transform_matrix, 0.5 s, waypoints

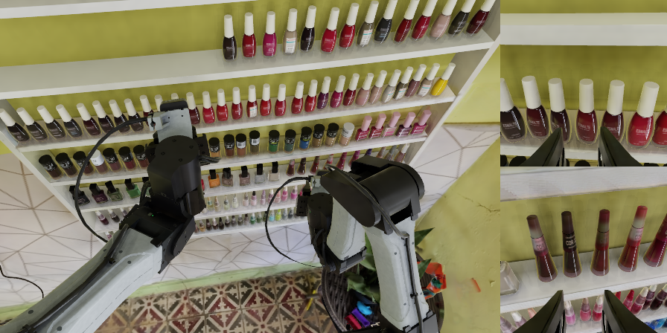R 397 -195 -61, 94 -17 -31, -18 -98 0, 27. L 397 117 232, 99 9 -10, 9 -100 0, 25. Camera -28 40 677, 57 -9 -82, -15 -99 0
right matrix: 0.301 -0.176 0.937 0.397 -0.056 -0.984 -0.167 -0.195 0.952 -0.003 -0.306 -0.061; gripper: 0.027
left matrix: 0.101 0.087 0.991 0.397 0.008 -0.996 0.087 0.117 0.995 -0.001 -0.101 0.232; gripper: 0.025

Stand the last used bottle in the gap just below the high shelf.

done
